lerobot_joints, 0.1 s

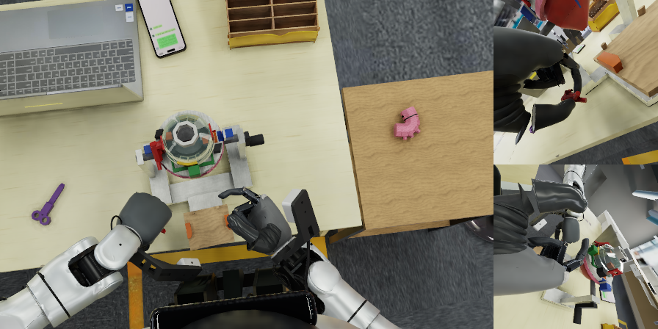R joints 8 -10 40 -96 -25 -3 -10, 269 -28 251, 24 88 41, 78 8 -62, 48, tips 72 82 129, 70 130 145, 46 91 76, 21 106 83, 1 113 79. L joints -20 23 -66 -88 -65 -24 17, 270 126 56, 7 16 -98, -84 54 3, 10, tips 58 -115 87, 56 -132 122, 32 -104 59, 13 -114 66, -8 -116 61. Camera 140 -43 1233, 20 -2 -98, -12 -99 0
{"right_j1.pos": 7.9, "right_j2.pos": -9.7, "right_j3.pos": 39.9, "right_j4.pos": -96.3, "right_j5.pos": -24.9, "right_j6.pos": -2.7, "right_j7.pos": -9.8, "right_grip.pos": 49, "right_thumb_x.pos": 72.1, "right_thumb_y.pos": 82.3, "right_thumb_z.pos": 128.5, "right_index_x.pos": 69.6, "right_index_y.pos": 130.5, "right_index_z.pos": 145.2, "right_middle_x.pos": 45.7, "right_middle_y.pos": 90.5, "right_middle_z.pos": 75.7, "right_ring_x.pos": 20.7, "right_ring_y.pos": 105.8, "right_ring_z.pos": 83.1, "right_little_x.pos": 1.0, "right_little_y.pos": 113.3, "right_little_z.pos": 78.7, "left_j1.pos": -20.3, "left_j2.pos": 22.6, "left_j3.pos": -65.5, "left_j4.pos": -88.3, "left_j5.pos": -64.6, "left_j6.pos": -23.5, "left_j7.pos": 17.5, "left_grip.pos": 9, "left_thumb_x.pos": 58.0, "left_thumb_y.pos": -115.2, "left_thumb_z.pos": 86.5, "left_index_x.pos": 55.6, "left_index_y.pos": -131.7, "left_index_z.pos": 122.2, "left_middle_x.pos": 31.9, "left_middle_y.pos": -103.7, "left_middle_z.pos": 59.1, "left_ring_x.pos": 12.9, "left_ring_y.pos": -113.7, "left_ring_z.pos": 66.2, "left_little_x.pos": -8.2, "left_little_y.pos": -115.6, "left_little_z.pos": 61.1}

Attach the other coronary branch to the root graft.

{"right_j1.pos": 7.2, "right_j2.pos": -9.6, "right_j3.pos": 40.1, "right_j4.pos": -97.2, "right_j5.pos": -23.1, "right_j6.pos": -3.4, "right_j7.pos": -9.1, "right_grip.pos": 52, "right_thumb_x.pos": 71.8, "right_thumb_y.pos": 83.1, "right_thumb_z.pos": 128.0, "right_index_x.pos": 69.3, "right_index_y.pos": 129.8, "right_index_z.pos": 145.0, "right_middle_x.pos": 45.8, "right_middle_y.pos": 90.6, "right_middle_z.pos": 75.5, "right_ring_x.pos": 20.7, "right_ring_y.pos": 105.8, "right_ring_z.pos": 83.1, "right_little_x.pos": 1.0, "right_little_y.pos": 113.3, "right_little_z.pos": 78.7, "left_j1.pos": -20.5, "left_j2.pos": 25.5, "left_j3.pos": -62.3, "left_j4.pos": -94.3, "left_j5.pos": -60.0, "left_j6.pos": -23.5, "left_j7.pos": 14.6, "left_grip.pos": 0, "left_thumb_x.pos": 58.0, "left_thumb_y.pos": -115.0, "left_thumb_z.pos": 87.1, "left_index_x.pos": 55.6, "left_index_y.pos": -131.5, "left_index_z.pos": 122.1, "left_middle_x.pos": 31.9, "left_middle_y.pos": -103.7, "left_middle_z.pos": 59.1, "left_ring_x.pos": 12.9, "left_ring_y.pos": -113.7, "left_ring_z.pos": 66.1, "left_little_x.pos": -8.2, "left_little_y.pos": -115.6, "left_little_z.pos": 61.1}
